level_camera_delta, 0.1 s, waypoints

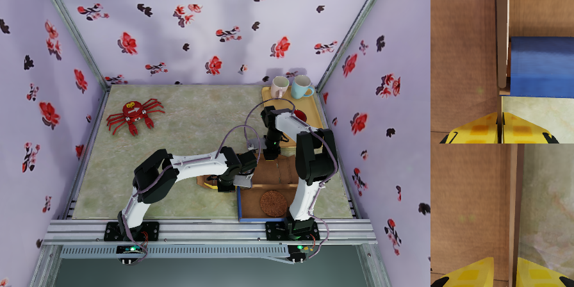R 242 914 483, 1 99 -12, -1 12 99, 15. L 51 912 343, -1 100 4, 1 4 -100, 2. Camera 949, 1 86 51, 100 -1 0

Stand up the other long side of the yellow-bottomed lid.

R498497502513500502490 L494506494498499500498
